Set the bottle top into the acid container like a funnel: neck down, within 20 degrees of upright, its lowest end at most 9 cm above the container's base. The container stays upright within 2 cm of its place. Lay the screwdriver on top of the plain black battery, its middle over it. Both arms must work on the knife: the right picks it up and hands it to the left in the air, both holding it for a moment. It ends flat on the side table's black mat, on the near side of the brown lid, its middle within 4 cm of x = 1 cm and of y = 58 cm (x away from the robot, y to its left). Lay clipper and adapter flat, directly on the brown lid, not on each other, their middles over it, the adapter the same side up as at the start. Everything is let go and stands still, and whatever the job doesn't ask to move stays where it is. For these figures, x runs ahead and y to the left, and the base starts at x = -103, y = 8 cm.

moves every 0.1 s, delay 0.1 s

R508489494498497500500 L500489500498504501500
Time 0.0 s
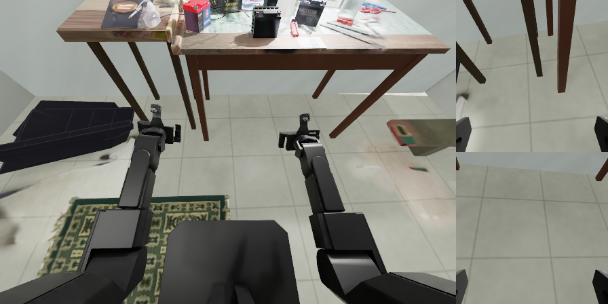C561 R574634349507556583599488500100e584607231 L441627351493552585599514500099e432606233

R516479488497495499500 L500478499497508502500
R532458483498493497500 L495458501498513504500
R538453476496492497500 L494446503498516505500
R540450474496491496500 L494439505499516506500
R537448475496490496500 L496442504498516505500
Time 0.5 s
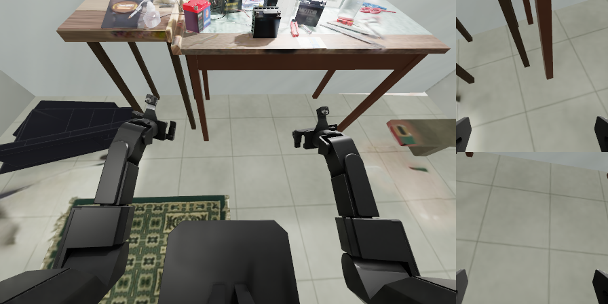C561 R585619341495565576598489516100e599601228 L441615349510563577596515475099e421601237

R537450475496490496500 L496446503498517505500
R537451475496490496500 L494448503498517506500
R538453475495491496500 L494450502497516506500
R538454474495491496500 L496452502496516506500
R537455474495490495500 L497454501496517506500
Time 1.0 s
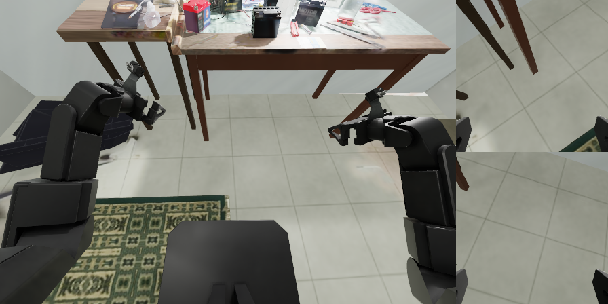C561 R602595330482572568593490536100e622584223 L441592348529572563582516445099e405587249

R537457474494490495500 L495456502496516506500
R538457476493491496500 L493460503495515506500e464448526
R539458476493492496500e543428484 L494462502494515505500e464442525
R542460476492492496500e540420482 L488463501493515508500
R543462474490491494500 L492462502493515506500
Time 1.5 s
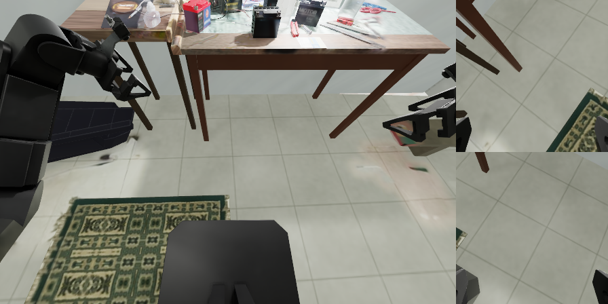C561 R617571317472579555583491556100e641557218 L440570346541580544558514420099e391564262

R542460477492493496500 L495462503494515505500e483441524
R541462477493493497500e513441491 L493462503494514505500e478424519
R541461478493493497500e510441494 L484461502493513508500
R543459478491493496500 L487460503493514507500
R541458480493494498500 L492462504493514507500e501413516
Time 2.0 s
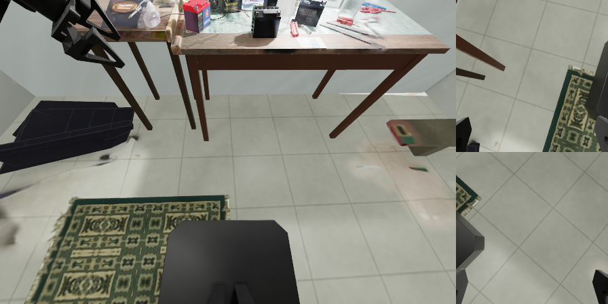C561 R634549305466586539569495572100e649528214 L441549345547586520528507404099e384533272

R540460482494494498500 L488462503493513508500
R526475486493495498500e498439503 L486477504496505506500
R523487487494493499500e499451507 L488487506497501505500
R517487494495496499500e499460509 L498495497494503500500e506476505
R510481498497501500500e499469505 L498483503e505467502
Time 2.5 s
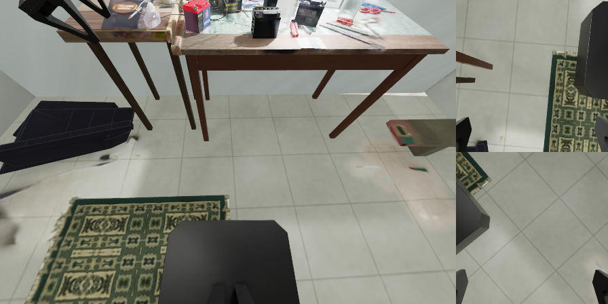C561 R646546299466589530564499577100e649513214 L437544345543590506514500401099e386509277

R502474500e499473501 L500476502e504465500
R501480501e499477503 L499483504
R500483502e500480503 L501497500e502482502
R500484501e499483501 L501496500e503479501
R506495495497498500500e500483503 L498483500497503502500e509468505
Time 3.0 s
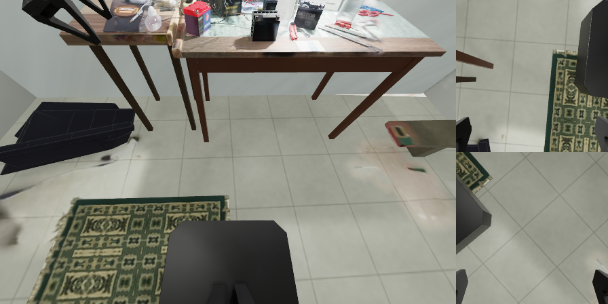C561 R646542298466589531564498577100e649510214 L438544344543590506514501401099e387503275

R506497495497498500500 L498477501499503502500e508468504
R506494498497501500500 L498483505
R501489500 L505492502
R500488500 L505496501e506480504
R500491500 L505499501e506479504
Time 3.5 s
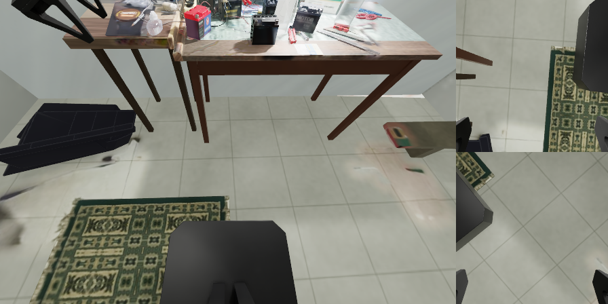C561 R647542299466589530562498578100e648508216 L436542346543590505512500401099e387498278

R500490500 L502496501
R499492500 L503491502
R499495500 L504491501e502490502
R499498500 L504494501
L504497501
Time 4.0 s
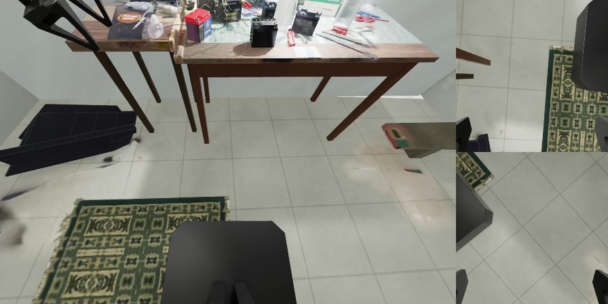C561 R645539297466589530562498578100e646505215 L433541344542591505512500401099e386494277

R499503500 L504498501
R499503500 L504498501
L504498501
L503498501
L501498501
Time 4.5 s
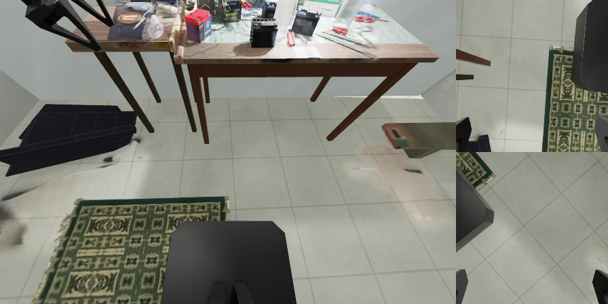C561 R645541297465589528562499578100e646505216 L434541345542591505512500401099e386494277

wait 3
B505500500
B510499501
B515499501
B519499502
B520499502
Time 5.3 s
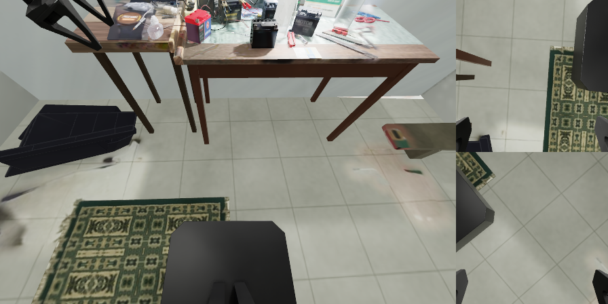C561 R645541299465589528562499578100e646505217 L434541346541591505512500401099e387494278

B520498501
B520498502
B520498502
B520498502
B521498502
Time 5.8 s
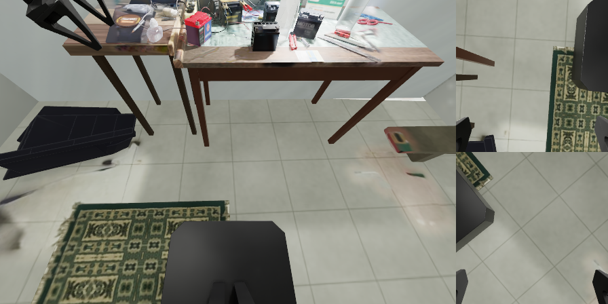C561 R645543296466589529563499578100e646507214 L435543345542591505511500401099e387496278

B521498502
B521497502
B520497502
B520497502
B520498502
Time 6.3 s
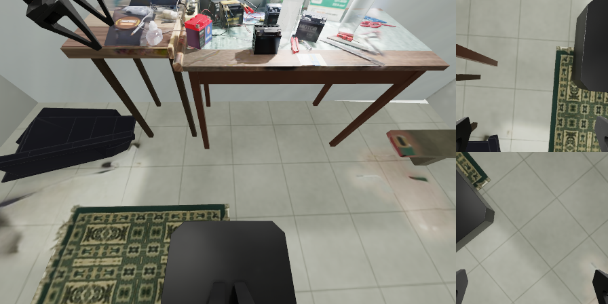C561 R643541299465589528562499579100e645506217 L433542346541591505512500401099e385495278

B520498502
B520498502
B520498502
B520497503
B520497502
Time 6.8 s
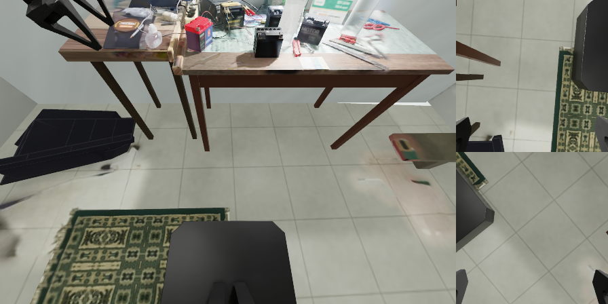C561 R650546298466589529563499578100e651510216 L440546347542591504511500401099e392499280

B520497502
B520498502
B521498502
B521498502
B521498502
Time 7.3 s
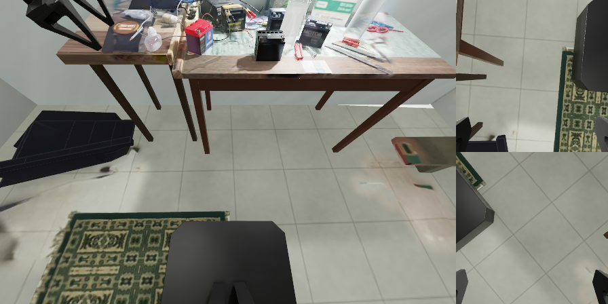C561 R650541302465589528562499578100e652505220 L440541349541591505512500401099e392494282

B520498502
B520497503
B520497502
B520497502
B520498502
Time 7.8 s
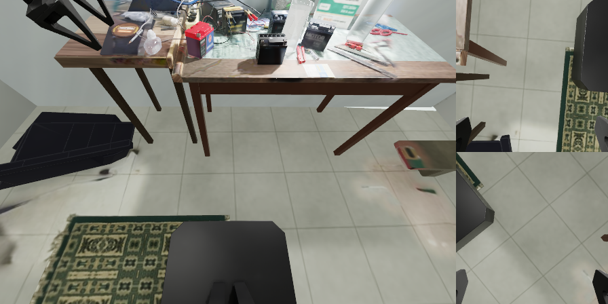C561 R646543298466589529563499578100e647507216 L436544347542591504511500401099e387496280

B520498502
B520498502
B520498502
B520497502
B520497502
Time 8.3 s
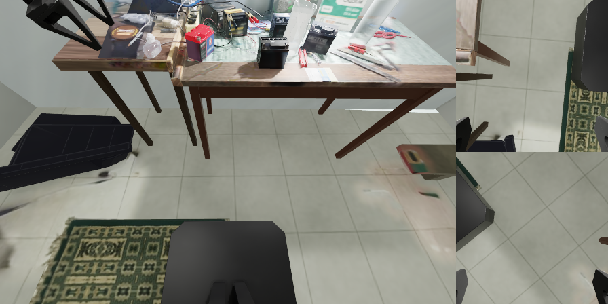C561 R646545297466589529563499578100e646509215 L436545346542591504511500401099e387498279

B521497503
B521498503
B521498502
B520498502
B520498502
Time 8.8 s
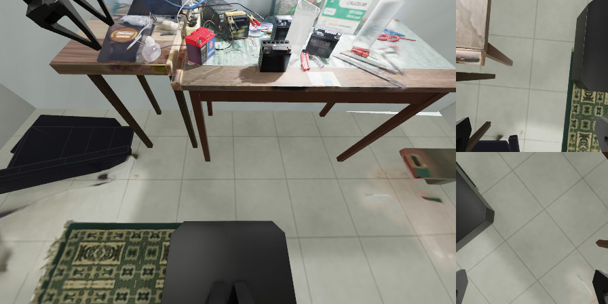C561 R647545297466589529563499578100e648509215 L437545347542591504511500401099e388498280

B520498502
B520497502
B520497502
B520497502
B520498502
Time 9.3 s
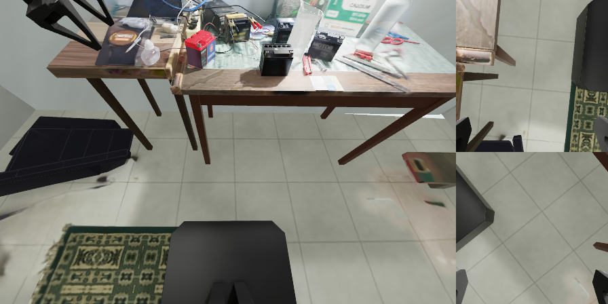C561 R645545299465589528562499578100e647509216 L435545346541591505512500401099e387498279

B520498502
B520498502
B520498502
B520498503
B520498503
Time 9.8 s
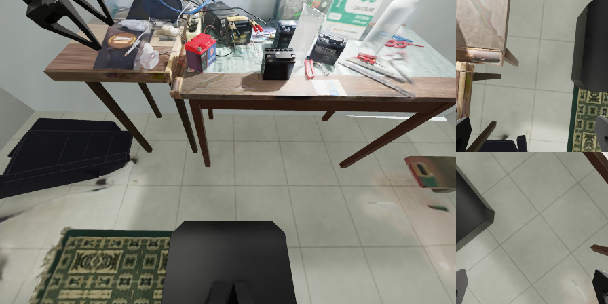C561 R645544297466589529563499578100e646508215 L435544347542591504510500401099e387497280

B520497502
B521497502
B521497502
B521498502
B520498502
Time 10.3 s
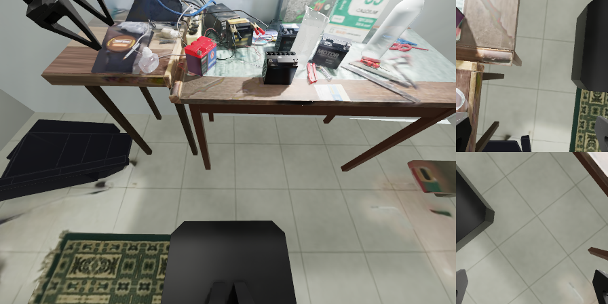C561 R645544298465589528562499578100e646508216 L435544346541591505511500401099e387497279

B520498502
B520498502
B520498502
B520498502
B520498502
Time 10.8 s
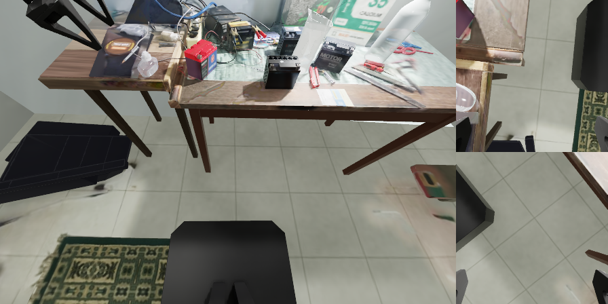C561 R648543299465589528562499578100e650507217 L438544346541591505512500401099e390496278

B520498502
B520498503
B520497502
B520497502
B520497502
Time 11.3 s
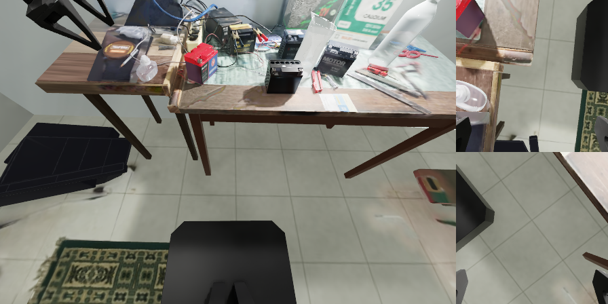C560 R645543298466589529563499578100e645507216 L435543348542591504511500401099e386496281

B520498502
B520498502
B521498502
B521498502
B521498502
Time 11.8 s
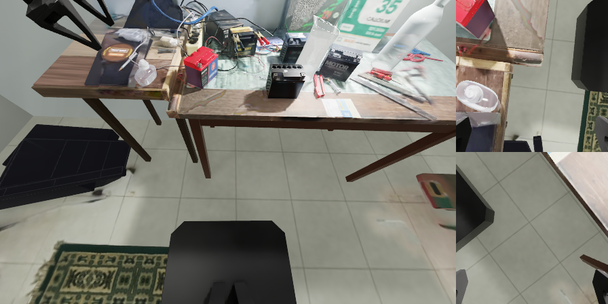C561 R647544298465589528562499578100e648508216 L436544346541591505511500401099e388497279

B520498502
B520498502
B520498503
B520498503
B520498502
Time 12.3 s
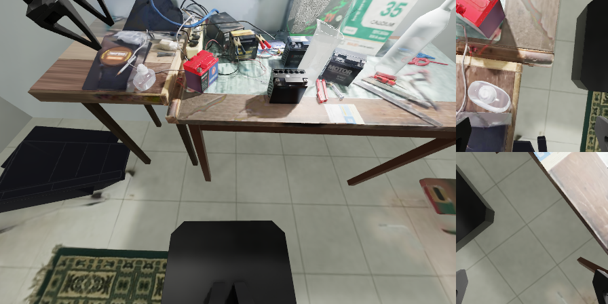C561 R645544298466589528562499578100e646508216 L435544346541591505511500401099e387497279

B520498502
B520498502
B520498502
B520498502
B520498502
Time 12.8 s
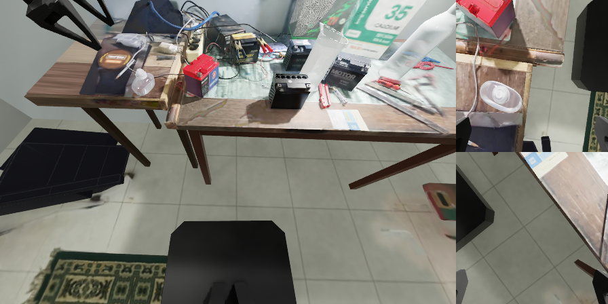C561 R647540298466589529563499577100e647504216 L437541349542591504510500400099e388493283

B520498502
B520498502
B520498502
B521498502
B521499502
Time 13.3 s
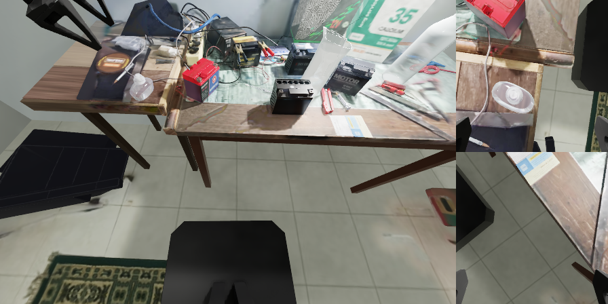C561 R646543299465589528562499578100e647507217 L435544347541591505511500401099e387496280

B521499502
B520499502
B520499502
B520499502
B520499502
